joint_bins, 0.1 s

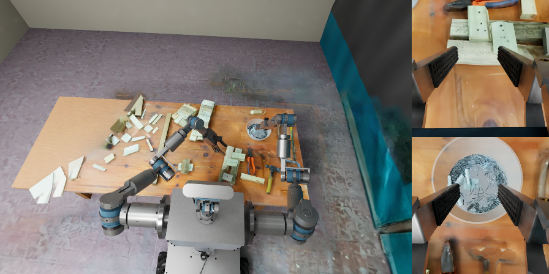R joints 156 -77 -101 -54 18 94 -1, 693 -354 101, 41 1 -91, 4 -100 0, 56. L joints -138 -112 123 -49 -44 79 59, 519 -101 80, -10 -61 -79, -99 16 0, 59. Camera -159 -1 1385, 51 2 -86, 6 -100 1

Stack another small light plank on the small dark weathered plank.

128 128 128 128 128 128 128 157 130 133 138 124 122 122 122 158
